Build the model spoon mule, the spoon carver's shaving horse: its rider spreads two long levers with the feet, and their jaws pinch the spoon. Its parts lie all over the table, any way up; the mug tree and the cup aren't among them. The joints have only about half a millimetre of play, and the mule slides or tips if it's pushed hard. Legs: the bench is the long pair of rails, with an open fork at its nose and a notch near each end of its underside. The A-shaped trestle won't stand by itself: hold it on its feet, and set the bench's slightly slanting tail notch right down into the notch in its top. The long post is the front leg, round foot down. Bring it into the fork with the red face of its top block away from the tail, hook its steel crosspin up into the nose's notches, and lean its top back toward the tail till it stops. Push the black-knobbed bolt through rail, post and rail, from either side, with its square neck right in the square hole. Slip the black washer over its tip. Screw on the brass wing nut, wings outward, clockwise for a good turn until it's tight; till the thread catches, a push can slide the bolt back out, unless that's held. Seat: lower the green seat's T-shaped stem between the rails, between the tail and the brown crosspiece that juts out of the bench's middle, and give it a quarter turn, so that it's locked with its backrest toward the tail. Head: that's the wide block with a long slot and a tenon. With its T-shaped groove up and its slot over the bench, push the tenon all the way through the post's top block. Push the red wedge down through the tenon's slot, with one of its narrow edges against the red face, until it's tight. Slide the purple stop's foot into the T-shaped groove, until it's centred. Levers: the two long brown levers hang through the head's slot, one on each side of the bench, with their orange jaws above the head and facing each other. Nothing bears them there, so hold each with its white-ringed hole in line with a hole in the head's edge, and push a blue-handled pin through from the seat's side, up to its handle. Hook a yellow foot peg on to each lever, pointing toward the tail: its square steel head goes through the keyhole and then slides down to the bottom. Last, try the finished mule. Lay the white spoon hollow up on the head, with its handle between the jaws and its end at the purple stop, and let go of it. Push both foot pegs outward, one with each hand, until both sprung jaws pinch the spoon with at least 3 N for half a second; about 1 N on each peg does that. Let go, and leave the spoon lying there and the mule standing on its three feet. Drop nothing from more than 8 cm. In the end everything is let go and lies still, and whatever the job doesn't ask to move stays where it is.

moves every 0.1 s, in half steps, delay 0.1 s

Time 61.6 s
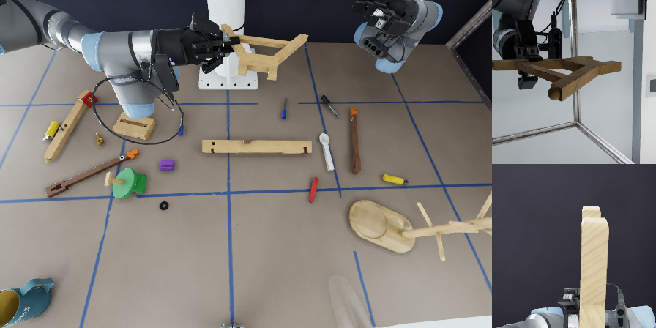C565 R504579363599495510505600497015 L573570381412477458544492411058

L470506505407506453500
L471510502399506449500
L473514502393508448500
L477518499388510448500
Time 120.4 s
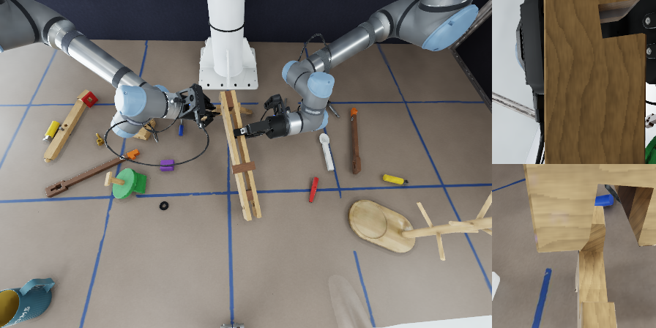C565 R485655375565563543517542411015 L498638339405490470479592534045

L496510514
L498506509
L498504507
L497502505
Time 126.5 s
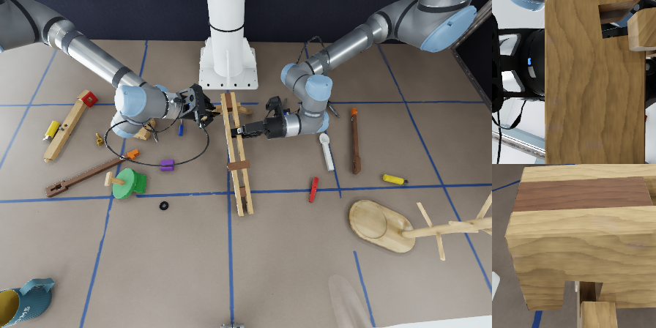C565 R485656375565563543517542411015 L496645344402500481493593536045

L499506498
L499504498
hold
hold
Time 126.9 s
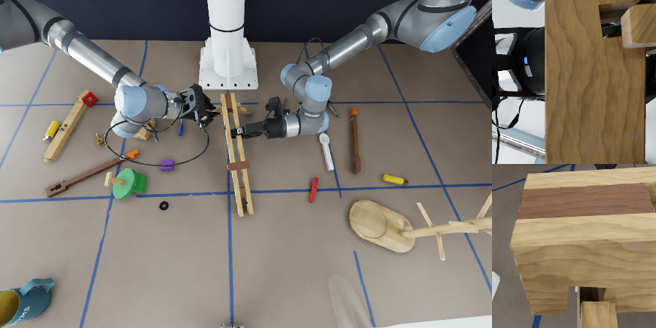C565 R485656375565563543517542411015 L496646344402500481493594535045

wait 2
L500504500498500501490
L498508501496502499490
L499508502
L499508502
L498508501
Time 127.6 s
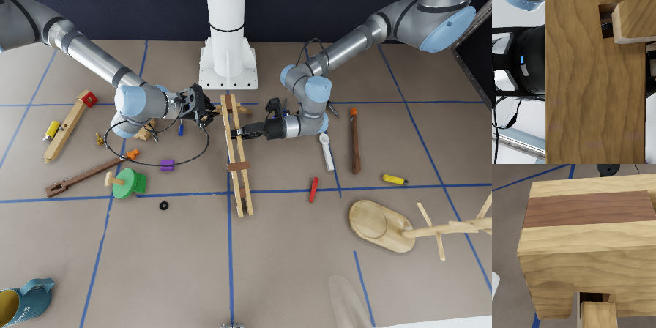C565 R485656375565563543517542411015 L496647344402500481493594533045

L499506498
L501506496
L500504494498500499490
L502504491
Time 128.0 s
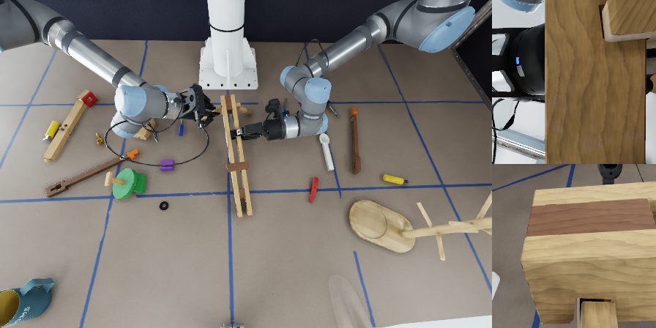C565 R485656375565563543517542411015 L496647344402500481493594533045

L502502493
L503502491
L503502491
L503502495
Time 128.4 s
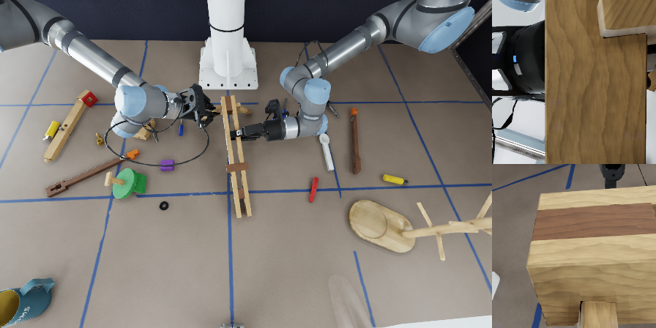C565 R485656375565563543517542411015 L496648344402500481494595532045

L503502497496500499490
L502500499
L502502501
L502504501
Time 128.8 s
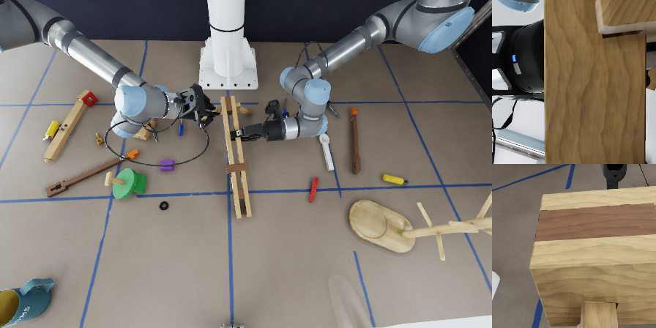C565 R485656375565563543517542411015 L496648343402500481494595531045

L503504503
L501506504
L502508506
L502510506
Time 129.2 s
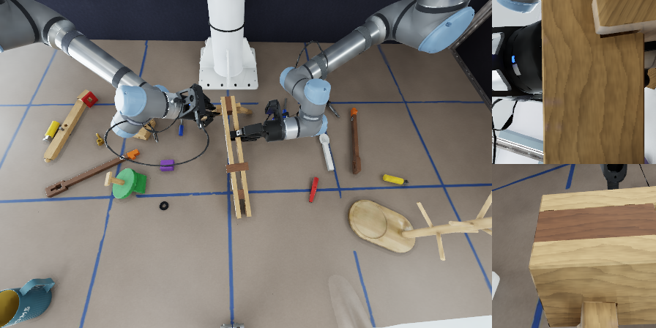C565 R485656375565563543517543411015 L496648343402500481494595530045

L502508506
L504508505
L504508505
L504508505
L504506505
L504506505
L504506505
L504508505
L504508505
L504508505
L504506505
L504506505
L503506503
L503506503
L506506505499496498490
L509504503499492496490
L509504502497492497490
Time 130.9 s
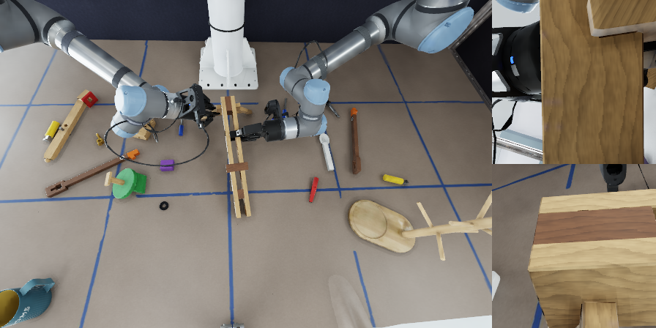C565 R485656375565563543517543411015 L496648344402499481494595530045

L506500500498492499490
L501498498496498501490
L499496496
L495496497499504502490
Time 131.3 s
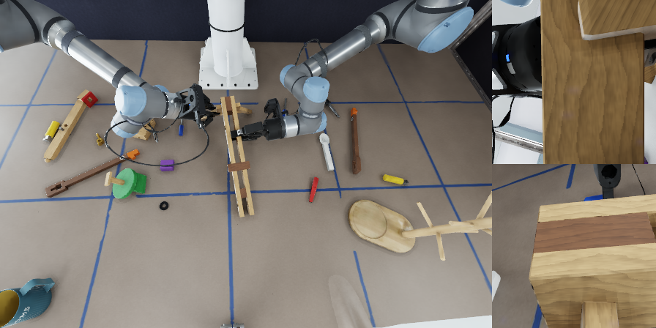C565 R485656375564563543517543411015 L496649344402500478494596529045

L495496497499506502490
L493496496499508502490
L492494494499508502490
L494496495
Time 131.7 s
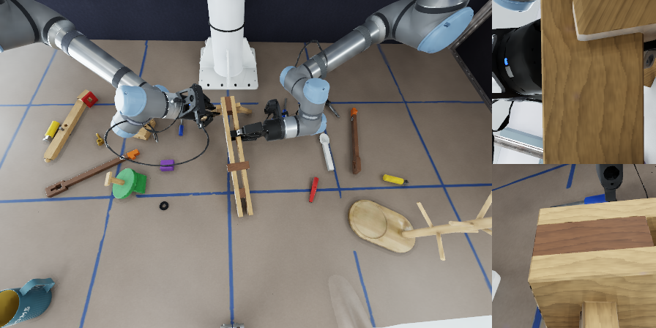C565 R485656375564563543517543411015 L496649345402500480494596528045

L497498497499502502490
L499498496498498501490
hold
L501500498
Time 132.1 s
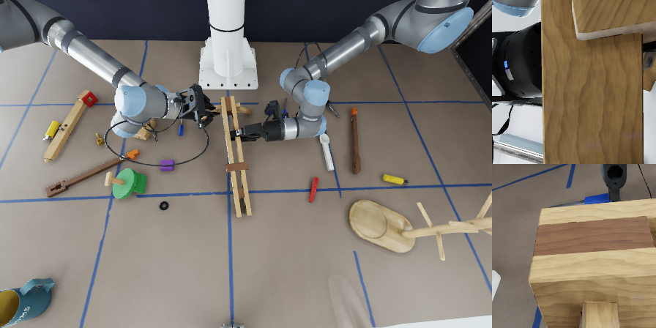C565 R485656375564563543517543411015 L496649345402499482494596528045

L502500499500494500490
L504500499
hold
hold
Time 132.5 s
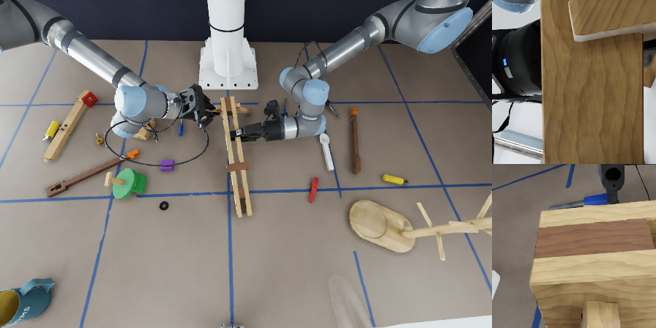C565 R485656375564563543517543411015 L496650344402499480494596528045

hold
hold
hold
hold
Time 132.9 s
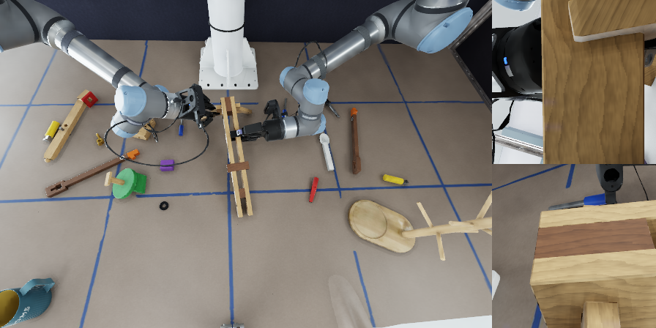C565 R485656375565563543517543411015 L496650344402499479493596528045

hold
R500498500500500500519
R500498500500500500519
R500498500500500500519
R500498500500500500519
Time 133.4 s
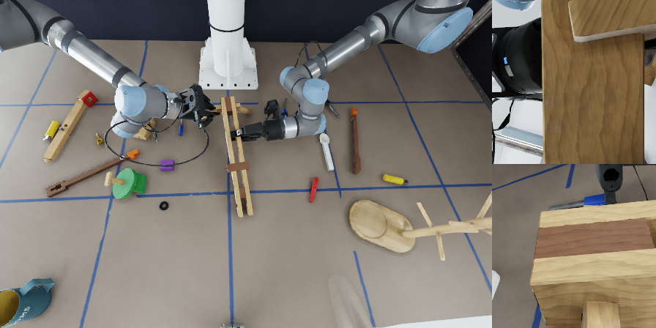C565 R485656375564563543517543411020 L496650344402499479493596528045

R500500500498500501510
hold
hold
hold
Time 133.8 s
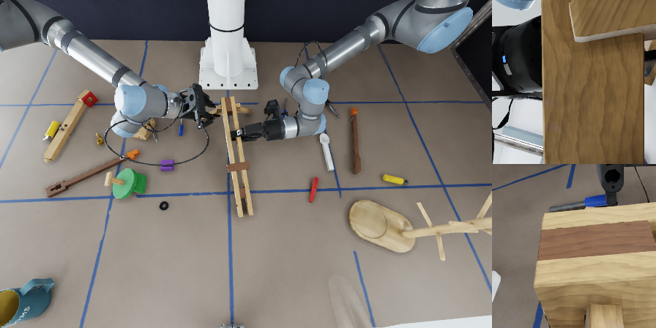C565 R485655375564563543517542411034 L496650344402499479493596528045

hold
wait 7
R476476482
R432434453
R409412439
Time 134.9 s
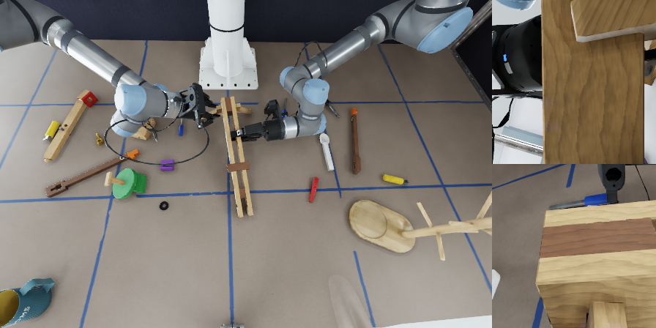C565 R484655375564564543517542411034 L496650344402499479493596528045

R419422445
R442442461
R466466477
R483482486
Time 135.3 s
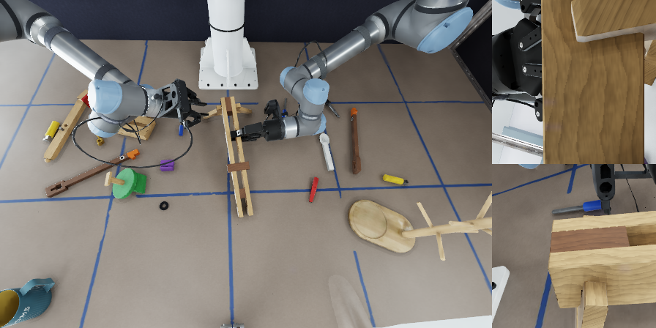C565 R475646369564564543517542411034 L496650344402499479493596528045

R491490492
R496496495
R497498497
hold
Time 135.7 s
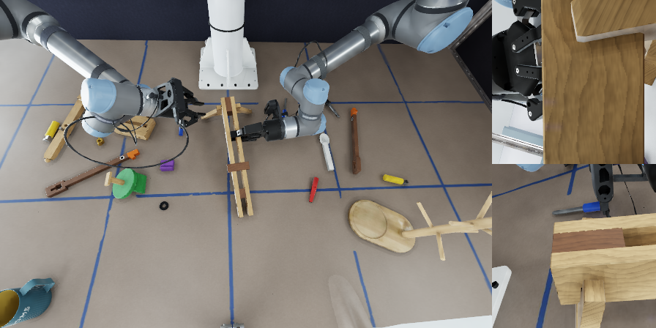C565 R474645368564564543517542411034 L496650344402499479493596528045

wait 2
L499494504495500497490
L498488509491500498490
L496478516482500497490
L498472521478500496490
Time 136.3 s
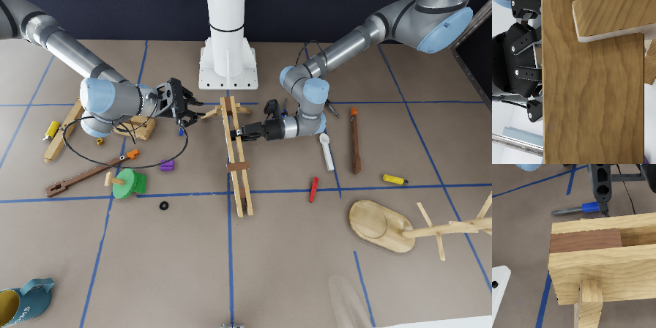C565 R473644367564564542517542411034 L496649344402499479494596526045

L498470528474500495490
L496468530472500496490
L495466533471500494490
L496468535471500494490
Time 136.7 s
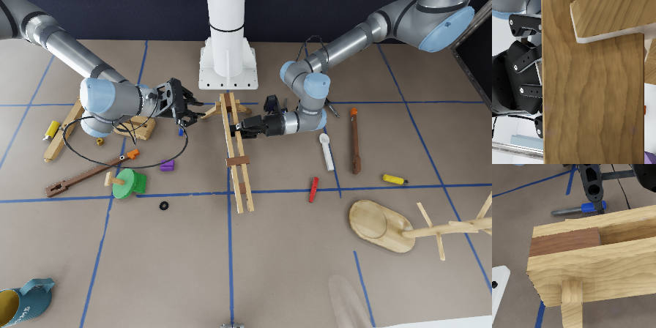C565 R473644367564564542517542411034 L495645347402498479495599516045

L494468537469500495490
L495470539469500495490
L495474539471500494490
L494478537473500493490
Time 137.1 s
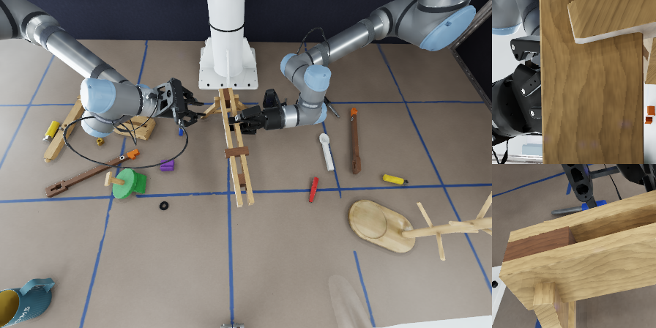C565 R473645368564564542517542411034 L495641351402498479497600503045

L496484535475500495490
L496486530479500494490
L498492521486500496490
L500496515491500497490
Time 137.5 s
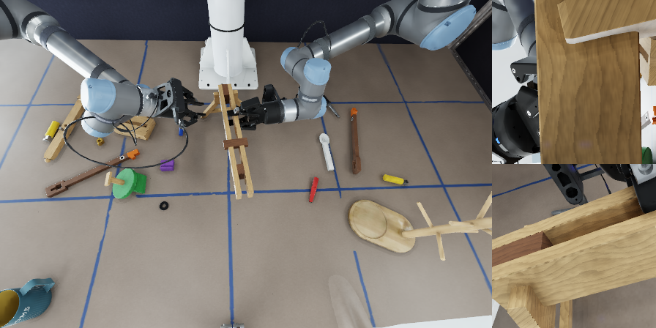C565 R474645368564564542517542411034 L494638355402498479499600492045

L501500510
L502502506
L504504505
L503504503
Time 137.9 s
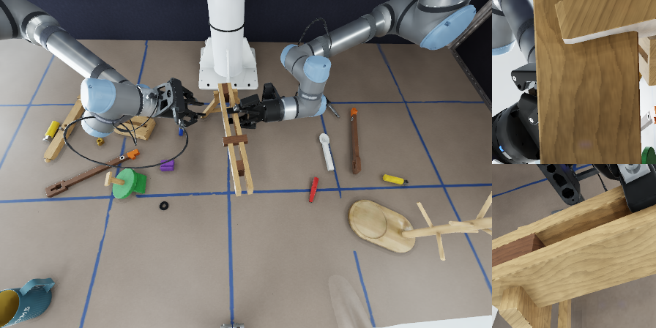C565 R474645368564564542517542411034 L494637356402498479500599489045

L503506503
L502504501
hold
hold
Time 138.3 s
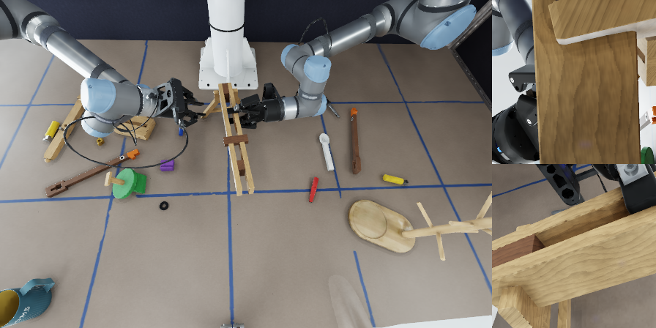C565 R474645368564564542517542411034 L494638356402498479500599489045

hold
R490506507503504503500
R459522529510516512500
R416542561518532524500
R367558594526550538500
R325562621532566551500
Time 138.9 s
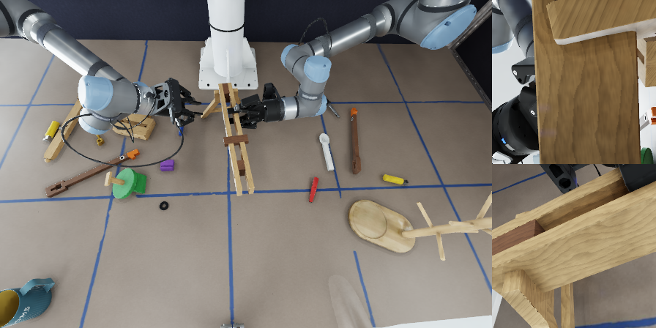C565 R469647371564565541510546412034 L494638356402498480500599489045

R298552633534574559500
R291534631532576559500
R307514616527570555500
R347500587519554542500
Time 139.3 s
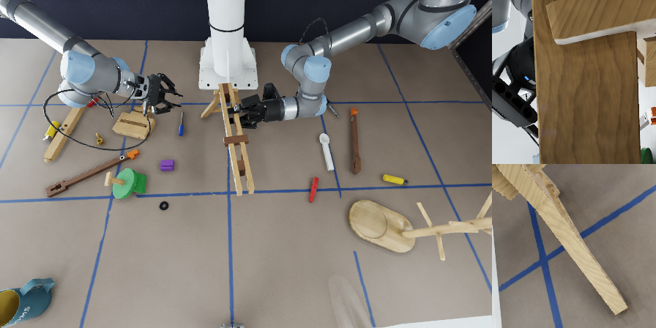C565 R447654386559574533474555421034 L494638356402498480500599489045

R396494558511536530500
R439494533507522517500
R468496518503512510500
R486500508501506504500
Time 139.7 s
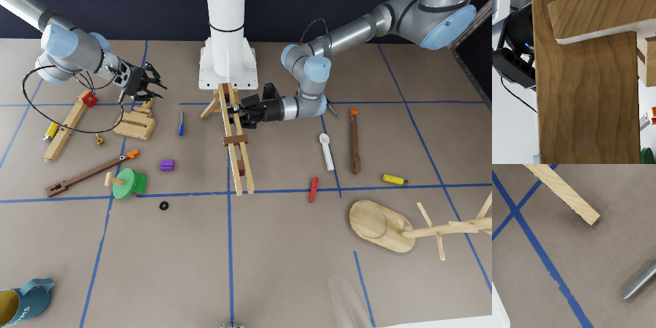C565 R432653394553580527453555431034 L494638356402498480500599489045

R493500504
R496500501
hold
hold
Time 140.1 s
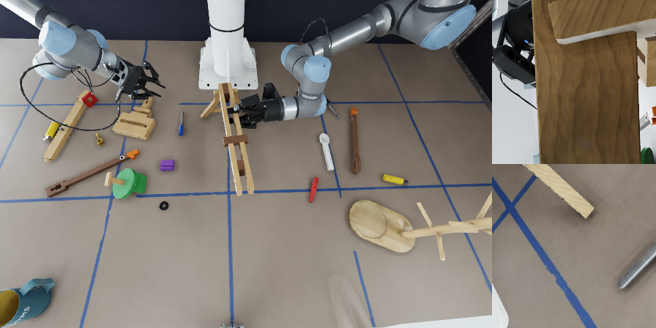C565 R431653395553581526451554432034 L494638356402498480500599489045

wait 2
R495504504501502502500
R474512512502510508500
R442524528505520517500
R402534542508534527500
R360538556509548537500
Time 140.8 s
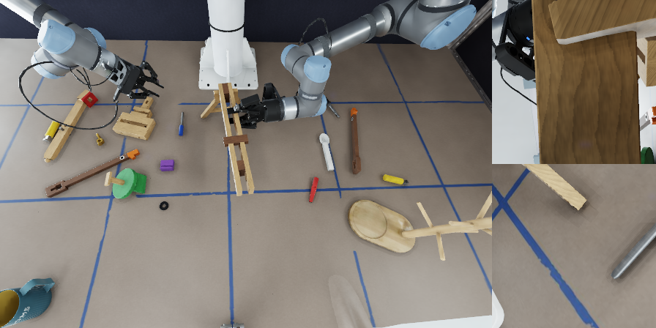C565 R428655396551582525446553435034 L494638356402498480500599489045

R321536564509560545500
R290526565505568553500
R265508558501574558500
R250484543495578560500
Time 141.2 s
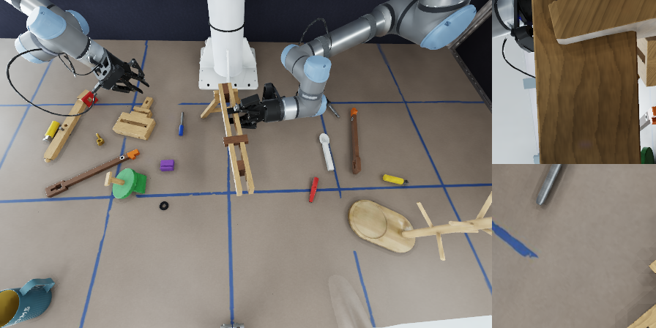C565 R408659403541590518424544452034 L494638356402498480500599489045

R246458523486578558500
R254432502479576554500
R275410479471572550500
R302392459467566543500
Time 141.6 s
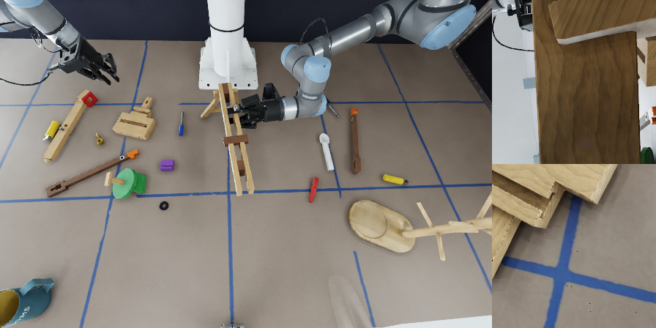C565 R378656408521598504405521479034 L494638356402498480500599489045

R335382443464558534500
R370380434462548526500
R403388433464538519500
R434404438469528514500
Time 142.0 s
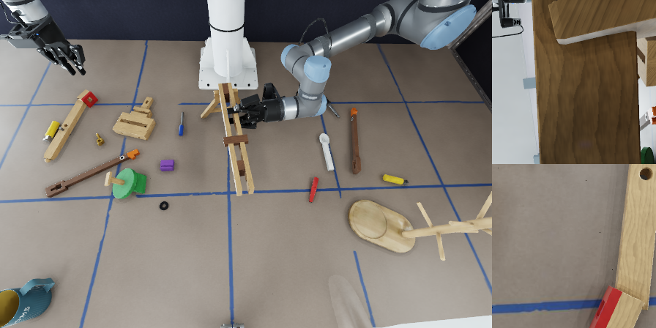C565 R356643402504599486400504502034 L494638356402498480500599489045

R459428452478520509500
R476452468485512505500
R488472481492506502500
R493486490
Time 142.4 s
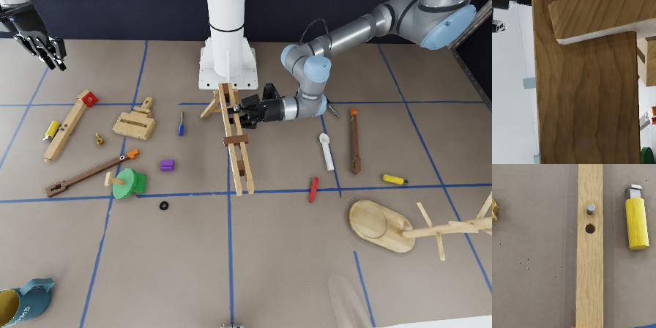C565 R350633396498597476401501512034 L494638356402498480500599489045

R496494495
R497496497
hold
hold
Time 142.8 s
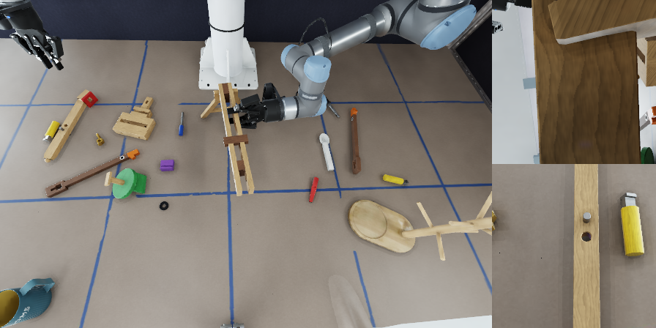C565 R349632395497597475401500512034 L494638356402498480500599489045

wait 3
R495522497
R487566485501502502500
R488610466
R493620456
R499598461
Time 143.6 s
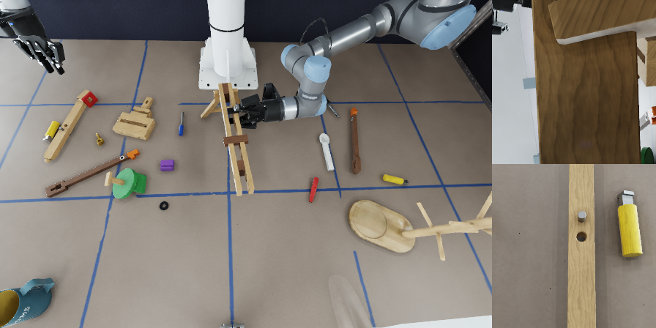C565 R348638394497597475401500513034 L494638356402498480500599489045

R504566470
R505536482
R503518491
R503510495
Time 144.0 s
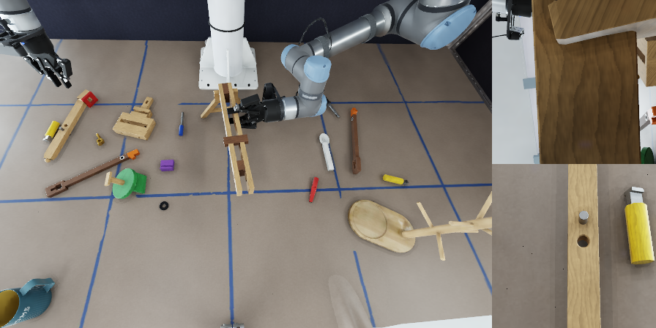C565 R348647390496597475401500513034 L494638356402498480500599489045

R501506498
hold
hold
hold
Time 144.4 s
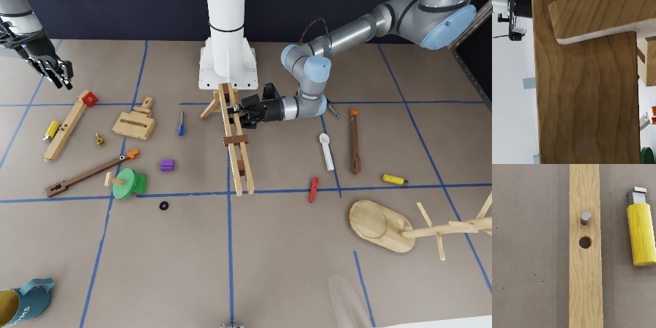C565 R348648389496597475401500513034 L494638356402498480500599489045

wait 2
R493532492
R489594470499498498500
R491624455
R494610458
R497578470
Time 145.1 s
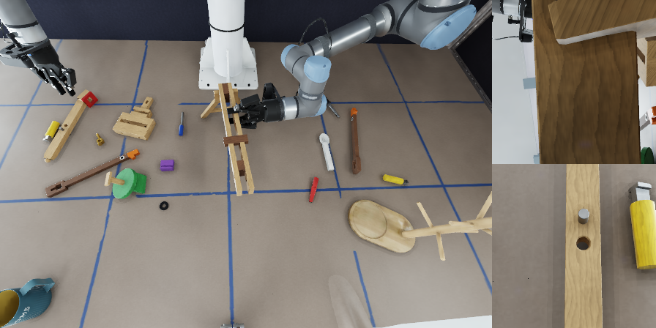C565 R347656387497597475401500513034 L494638356402498480500599489045

R501544481
R501522489
R501510496
R501504498
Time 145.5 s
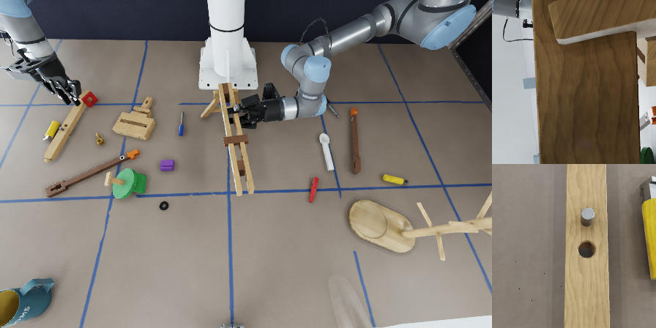C565 R346664384497597475401500513034 L494638356402498480500599489045

hold
hold
hold
hold
R500504500499500498518
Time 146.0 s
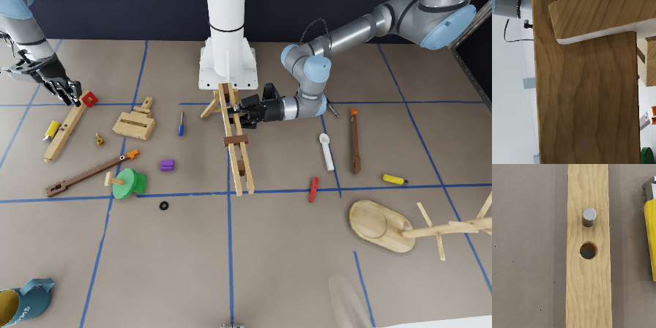C565 R346664384497597475401500512034 L494638356402498480500599489045

R499512498499500498518
R499520496500500500518
R498530494500500500517
R500534492
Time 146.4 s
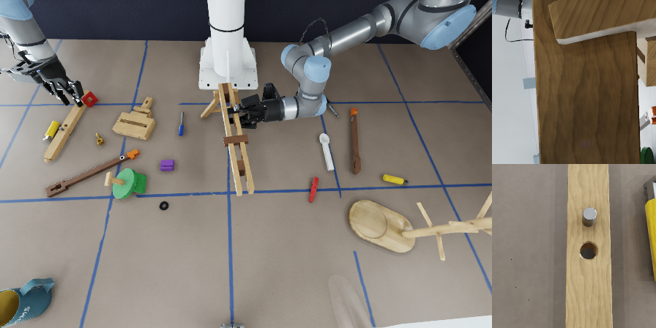C565 R346665383498597475401501512051 L494638356402498480500599489045

R499538490
R500534492
R500528492
R498522494
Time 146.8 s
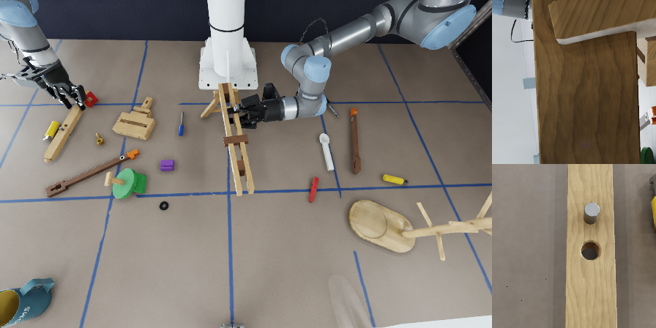C565 R346669382498597475401501512052 L494638356402498480500599489045

R499518496
R499512496
R499508498
R499504498500500500460
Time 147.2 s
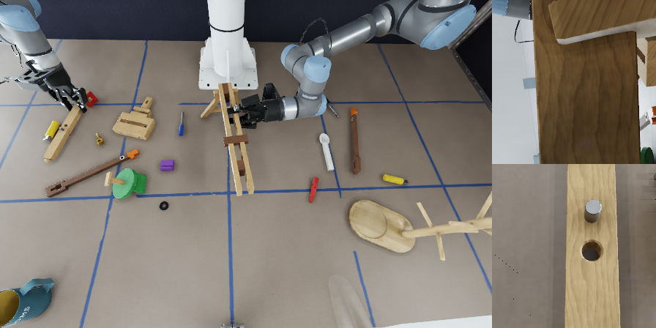C565 R346671382498597475401501512052 L494638356402498480500599489045

R500502500500500500460
R500502500500500500460
hold
R500500500500500500464
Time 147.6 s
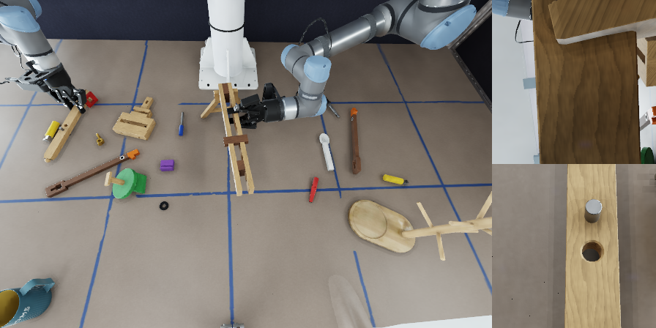C565 R346672382498597475401501512033 L494638356402498480500599489045

R500500500500500500469
R500500500500500500469
R500500500500500500469
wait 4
R500494500
R500488500
R501478502
R499468502
